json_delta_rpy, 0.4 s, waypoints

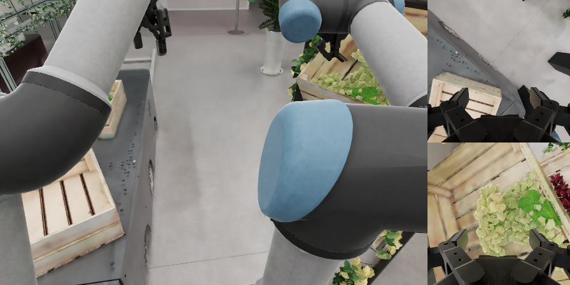R 499 -449 538, 1 -83 -56, 7 56 -83, 85. L 540 97 538, -1 0 -100, -74 -68 1, 85. Camera -129 31 738, 79 -11 -61, -14 -99 0

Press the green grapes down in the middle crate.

{"right": {"position": {"x": -1.6, "y": 3.8, "z": 4.7}, "rotation": {"roll": -0.6, "pitch": -0.2, "yaw": 0.0}}}
